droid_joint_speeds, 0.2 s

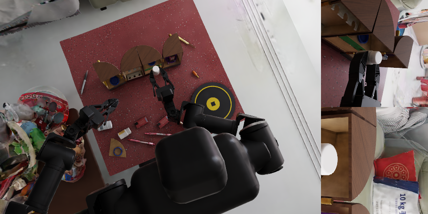R joints -4 -22 54 -98 -22 -4 -54, 453 -65 164, 98 -3 -18, -3 -100 0, 33. L joints 4 81 -24 -122 48 4 -27, 369 160 256, 32 -82 -47, -93 -37 0, 0. Camera 138 42 1349, 12 -5 -99, -38 -92 0

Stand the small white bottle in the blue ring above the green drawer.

[-0.12, 0.07, -0.03, 0.13, -0.07, 0.03, 0.08, 0.83, 0.00, 0.00, 0.00, 0.00, 0.00, 0.00, 0.00, 1.00]
